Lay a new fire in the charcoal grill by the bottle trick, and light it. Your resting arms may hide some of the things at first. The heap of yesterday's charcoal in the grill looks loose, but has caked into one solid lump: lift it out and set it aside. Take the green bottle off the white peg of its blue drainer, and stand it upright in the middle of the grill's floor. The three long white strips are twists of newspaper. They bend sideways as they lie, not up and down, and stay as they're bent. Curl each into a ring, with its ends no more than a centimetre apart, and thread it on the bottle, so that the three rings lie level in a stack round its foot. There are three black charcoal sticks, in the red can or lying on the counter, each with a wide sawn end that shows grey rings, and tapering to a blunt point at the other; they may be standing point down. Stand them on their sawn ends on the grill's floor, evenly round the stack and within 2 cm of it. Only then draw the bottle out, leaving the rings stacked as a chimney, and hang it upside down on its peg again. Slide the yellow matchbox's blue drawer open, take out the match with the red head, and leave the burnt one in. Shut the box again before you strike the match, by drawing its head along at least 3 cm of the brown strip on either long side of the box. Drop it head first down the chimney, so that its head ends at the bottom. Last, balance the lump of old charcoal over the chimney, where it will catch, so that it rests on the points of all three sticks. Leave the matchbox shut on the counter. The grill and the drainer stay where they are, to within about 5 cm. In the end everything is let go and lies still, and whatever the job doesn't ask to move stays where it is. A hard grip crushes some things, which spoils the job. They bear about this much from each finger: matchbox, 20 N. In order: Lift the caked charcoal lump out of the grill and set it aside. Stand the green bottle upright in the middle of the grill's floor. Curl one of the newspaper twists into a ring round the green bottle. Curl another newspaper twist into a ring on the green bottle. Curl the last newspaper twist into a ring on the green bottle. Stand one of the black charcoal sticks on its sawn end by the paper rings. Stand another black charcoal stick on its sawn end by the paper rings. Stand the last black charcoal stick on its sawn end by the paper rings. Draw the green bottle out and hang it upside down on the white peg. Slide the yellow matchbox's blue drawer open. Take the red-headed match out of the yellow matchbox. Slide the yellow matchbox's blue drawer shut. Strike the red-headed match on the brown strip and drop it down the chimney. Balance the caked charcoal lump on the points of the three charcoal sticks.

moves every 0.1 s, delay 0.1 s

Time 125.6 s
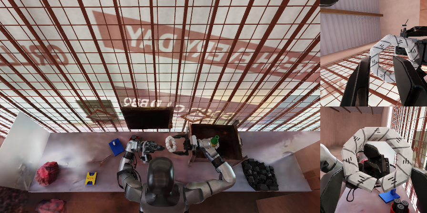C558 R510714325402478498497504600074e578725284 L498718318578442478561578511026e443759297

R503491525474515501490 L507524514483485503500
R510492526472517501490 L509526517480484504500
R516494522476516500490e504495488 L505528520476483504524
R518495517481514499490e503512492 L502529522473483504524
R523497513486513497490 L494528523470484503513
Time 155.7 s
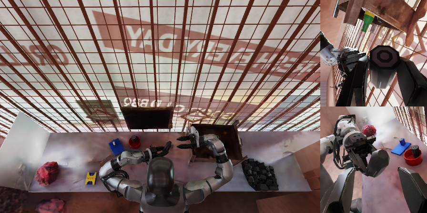C558 R518723328402517496505547588049e575726290 L505737324589531535457529585031e425737294

L499496507515499506490
L498497507507498502490
L497498508502497500490
L498497507502497500490
L498497508502497500490
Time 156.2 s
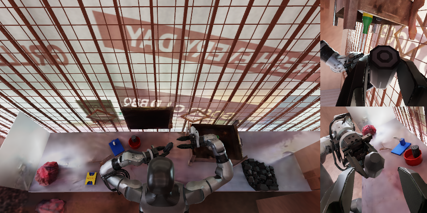C558 R518723328402517496505547588049e575726290 L505737324587532537456516588031e425736295

L498496507
L498497506
L498497504
L499498503
L499498502e502504501
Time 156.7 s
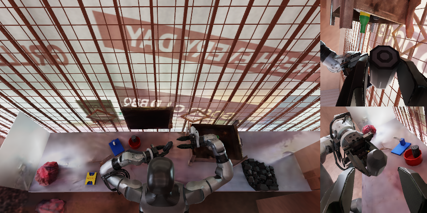C558 R518723328402517496505547588049e575726290 L505736325587531539455515588031e426736296

hold
hold
hold
hold
hold
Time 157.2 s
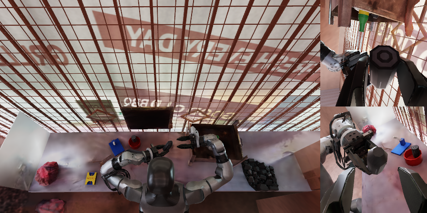C558 R518723328402517496505547588049e575726290 L505736326586531540454514588031e426737296

hold
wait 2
R491502501
R485503501
R481504499
R487504498
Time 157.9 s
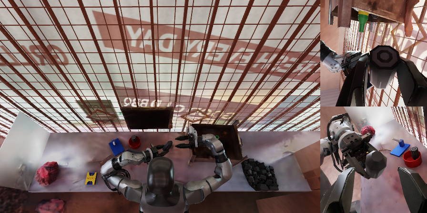C558 R514723329401517498506547588049e574727291 L505736326586531540454514588031e426737296

R489504499500498500500
R490503499
R489503499
R490503499
R489503499
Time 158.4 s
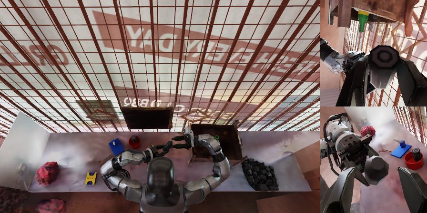C558 R510724329402517497505546589049e573729293 L505736326586531540454514588031e426737296

R490503499
R491503499
R494503498500499501460
R496502498500499501460
R498501498500499501464
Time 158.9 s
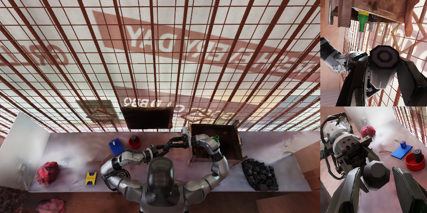C558 R508725329401517497505546588032e572730295 L505736326586531540454514588031e426737296

R498500499500499500468
R498500499500499500468
R498501499500499500468
R498501499
R498500499
R498500499
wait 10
L501500499500501499520
L501500499500501499520
L501499499500500500517
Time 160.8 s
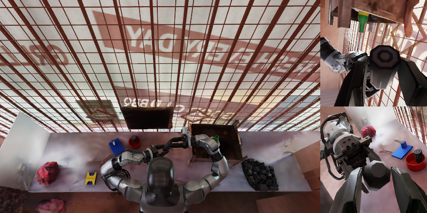C558 R507725328401517495504546588032e572730295 L505736325587530539455515588048e426737296

hold
hold
L500503499
L500502500
L490498495
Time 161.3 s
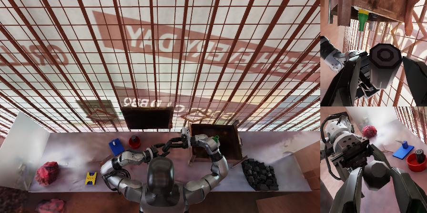C558 R507725328401517495504546589032e572730295 L505736325586531540454515588050e424736293

L480494491
R513503512501506497490 L474489488
R525506523502511494490 L475485486502502498500
R539506535503516491490 L479493497502495500500
R546505538503518490490 L482501508502488502500
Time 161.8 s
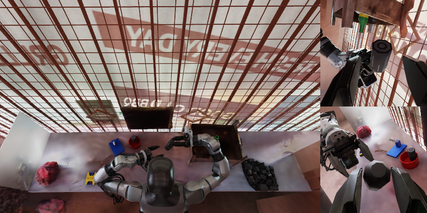C558 R513726334402522505514544588032e573727294 L495735322585533541452517586050e420734285

R557502541504522488490 L481511518500480505500
R564501542503524486490 L477518523498476506500
R572501540503526485490 L471525528497472507500
R575504537501527484490 L466530531497469507500
R579510529500527484490 L459536533497467508500
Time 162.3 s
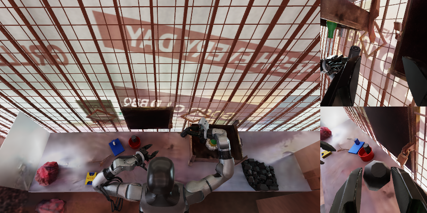C558 R543724352418539542554531578032e574719292 L482746332559544568421515559050e420738279

R581513525500527483490 L454541535498466509500
R580521517499525483490 L451543533498467509500e506527493
R576524511498523483490 L450543531499468509500
R569527504497520484490 L452541527498471509500
R561527500498517485490 L456537523499474509500
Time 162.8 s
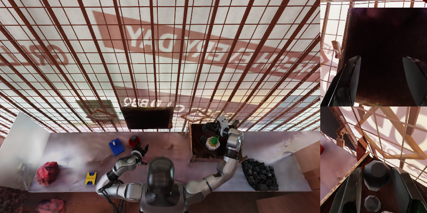C558 R573731359446553565582517554032e574717291 L463765344518553583402508516050e422748276

R551527496498514486490 L461532519499477508500
R545527494498512487490 L464529516499479507500
R538524494498510489490 L469525513499482507500
R535522494498509490490 L473520512500484506500
R524515495498506493490 L483511508501490505500
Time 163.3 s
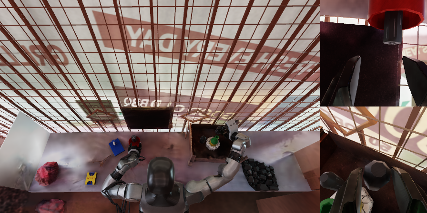C558 R589740358464560571591505541032e575718290 L451776348493556582400501490050e425754276

R512509497498503496490 L490504504502495504500
R504506498 L496498502502499503500
R503505499 L498497501
R502505499 L499498501
R502505498 L499497501
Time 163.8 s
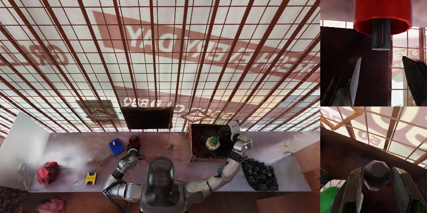C558 R591742357468561572592503539032e575719290 L449778349488556582401499486050e426755276

R502503498 L499498501
hold
hold
hold
hold
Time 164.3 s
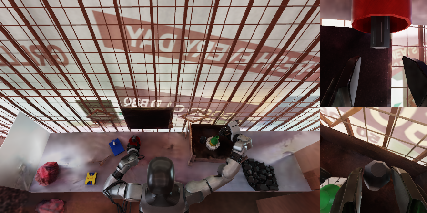C558 R592743357469563571592502538032e575720290 L449777349487555583401498486050e426755276

hold
R500514500
R500526500
R497527502
R494512505504498501490
R495509504503498501490
R496510502
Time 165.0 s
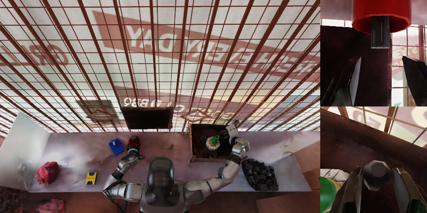C558 R592754356469564570592502539032e576724288 L449777349487555583401498486050e426755276

R497511501
R498509501
R496506502503500501490
R496505502
R495503501
